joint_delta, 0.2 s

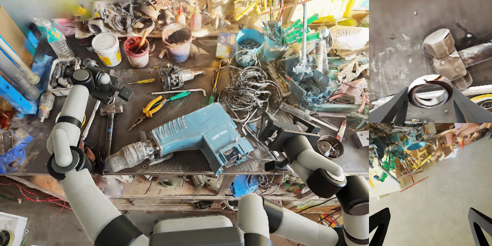R joints 31 78 127 -132 23 -48 -84, 269 -249 334, 94 0 -34, 10 95 28, 89. L joints -83 36 -69 -51 -6 -19 -81, 560 285 56, 4 10 -99, -90 43 1, 48. Camera -14 14 906, 45 -2 -89, -9 -100 -2

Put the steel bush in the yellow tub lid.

L499535496496503471507456
